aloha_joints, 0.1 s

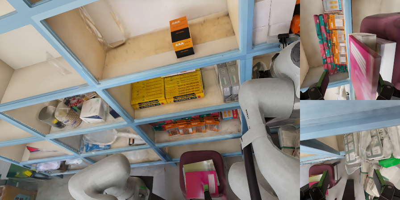R joints -4 -64 -8 -161 -3 125 -5, 346 -361 284, 48 1 -88, -3 -100 -3, 87. L joints 26 -88 -152 -104 13 122 -62, 63 -46 -309, 97 12 -22, -23 -1 -97, 88. Camera -158 -197 1006, 51 34 -79, 10 -94 -33
[0.458, -1.534, -2.647, -1.821, 0.220, 2.136, -1.083, 1.00, -0.065, -1.110, -0.136, -2.809, -0.047, 2.187, -0.087, 1.00]

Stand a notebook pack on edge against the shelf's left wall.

[0.454, -1.562, -2.631, -1.808, 0.234, 2.147, -1.097, 0.54, -0.065, -1.110, -0.136, -2.809, -0.047, 2.187, -0.087, 1.00]
